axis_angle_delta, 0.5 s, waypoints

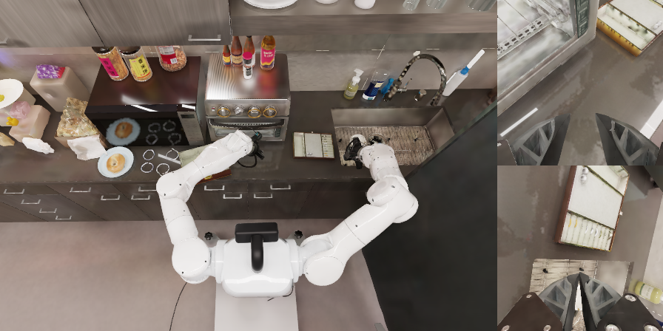R 537 -463 120, 58 12 -81, 79 17 59, 0. L 558 -25 106, 38 -36 -85, -72 -69 -2, 27. Camera -128 20 1253, 47 0 -88, -1 -100 -1

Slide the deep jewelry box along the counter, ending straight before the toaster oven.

right position: -1.8 -0.1 1.4; rotation: 0.14 0.71 -0.69 0.3
left position: -0.1 10.2 -0.5; rotation: 0.00 -0.02 1.00 32.9; gripper: 2.8
